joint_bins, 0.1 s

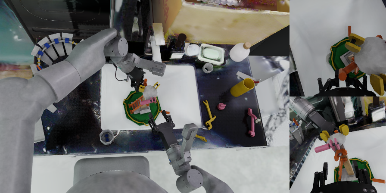R joints -48 60 -19 -135 44 -21 -28, 315 -169 80, 93 29 -25, 21 -93 -29, 54. L joints -83 0 105 -46 -45 14 -60, 467 -120 33, -15 -49 -86, -96 29 0, 12. Camera 138 10 881, 30 -15 -94, -5 -99 15

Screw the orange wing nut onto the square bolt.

133 120 121 128 104 146 118 193 128 128 128 128 128 128 128 0
